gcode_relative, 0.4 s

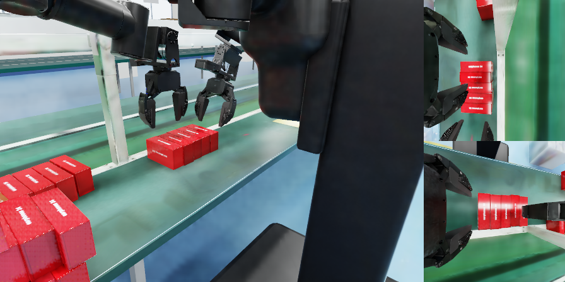R 306 -88 66, 0 40 -92, 100 0 0, 82. L 307 101 110, 0 0 -100, 0 -100 0, 82. Camera -286 584 375, 60 -70 -38, -76 -65 1

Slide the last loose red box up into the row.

T1 G91 G1 X0.9 Y0.6 Z28.0 A0.0 B0.0 C0.0 S82.4
T2 G91 G1 X0.0 Y0.0 Z0.0 A0.0 B0.0 C0.0 S82.2
